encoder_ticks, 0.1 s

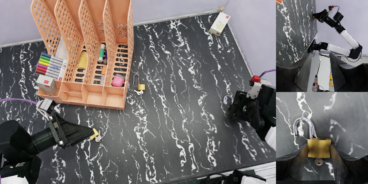R joints -25 77 31 -9 0 1, 257 -427 21, 52 -26 -82, -45 -89 0, 48. L joints 0 78 30 25 69 -64, 263 132 175, 32 -93 -15, -1 -17 99, 36. Camera 146 -3 753, 34 -6 -94, -20 -98 -1
1761,2923,2401,1945,2052,2063,48,2049,2940,2385,2334,2838,1319,36

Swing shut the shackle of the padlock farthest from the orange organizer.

1783,2861,2471,1775,2064,2079,2,2049,2940,2385,2334,2838,1319,36
